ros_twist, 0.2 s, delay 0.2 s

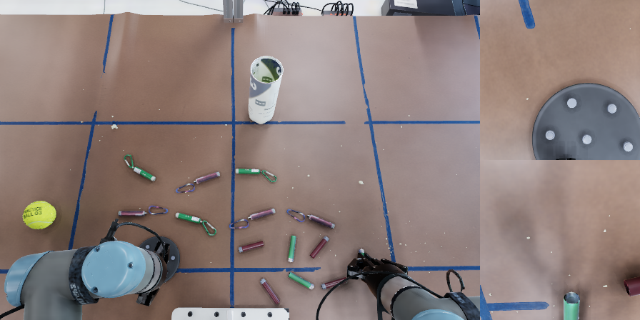R 223 -322 16, 43 -2 -90, 4 100 -1, 11. L 198 158 19, -1 0 -100, 96 -28 0, 8. Camera 186 -20 795, 35 -1 -94, -2 -100 1

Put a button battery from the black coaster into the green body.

right_twist: {linear: {x: 0.000, y: 0.001, z: 0.037}, angular: {x: 0.00, y: 0.00, z: 0.00}}
right_gripper: {position: 0.000}
left_twist: {linear: {x: -0.001, y: 0.001, z: 0.030}, angular: {x: 0.00, y: 0.00, z: 0.00}}
left_gripper: {position: 0.000}
